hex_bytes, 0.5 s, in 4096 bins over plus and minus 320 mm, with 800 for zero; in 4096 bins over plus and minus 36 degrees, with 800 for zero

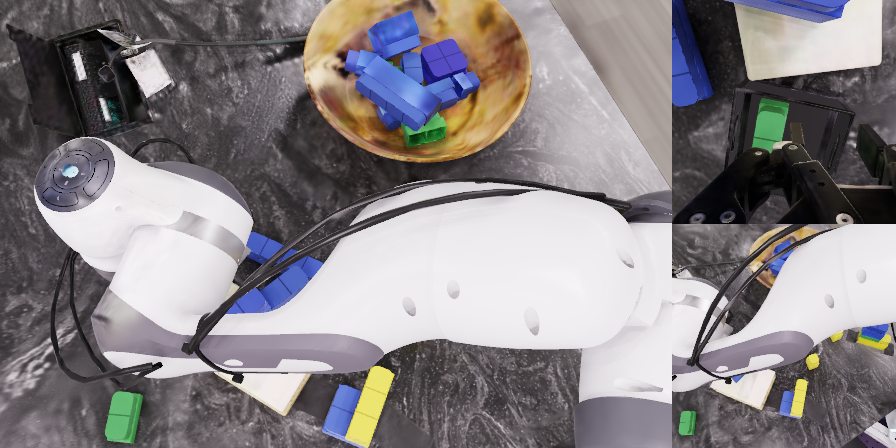R -214 827 246, 0 100 1, -63 1 -78, 44. Camera 930, 0 92 38, 100 0 0

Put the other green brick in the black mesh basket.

866A918A27F57FA364011
